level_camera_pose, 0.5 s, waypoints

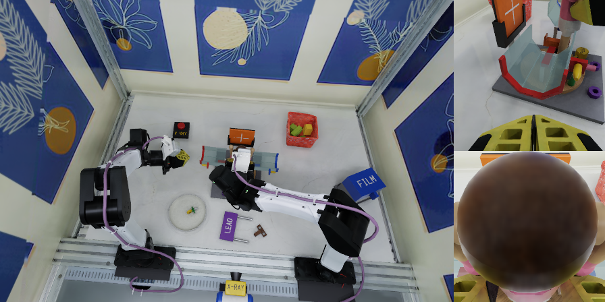R 66 792 438, 12 44 89, 99 -1 -13, 45. L -129 814 464, 91 35 22, 24 0 -97, 0. Camera 946, 2 85 52, 100 -2 0
R517698360512544589599499487045 L468704366591535522524500403000

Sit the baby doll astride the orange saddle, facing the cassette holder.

R516701363510545589599500489030
